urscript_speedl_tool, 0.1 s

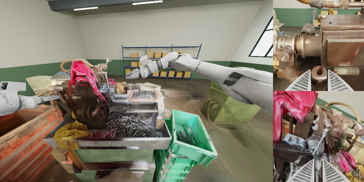R -73 169 593, -90 38 19, 1 -43 90, 12. L -548 268 448, 1 38 93, 100 0 -1, 29. Base. Camera 359, 0 45 89, 100 0 0

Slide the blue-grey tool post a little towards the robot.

speedl(in_tool([0.000, 0.000, 0.000, 0.00, 0.00, 0.00]), a=5) # right
rq_move(228) # right
speedl(in_tool([-0.015, 0.002, -0.026, 0.01, 0.16, 0.00]), a=5) # left
rq_move(255) # left
set_base([0.000, 0.000, 0.00])
